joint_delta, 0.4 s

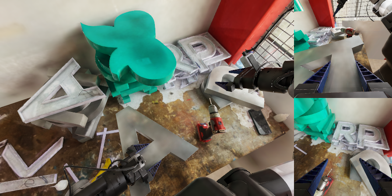R joints 45 -86 -87 -102 -108 76 -93, 362 -498 307, 77 8 -64, 10 -100 0, 103. L joints -44 59 -14 -137 102 54 106, 266 -36 226, 4 -94 -35, -100 -3 -3, 78. Camera 225 23 840, 40 -25 -88, -54 -84 0

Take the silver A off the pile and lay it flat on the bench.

R500500500500500500500501 L508416422566500532625460
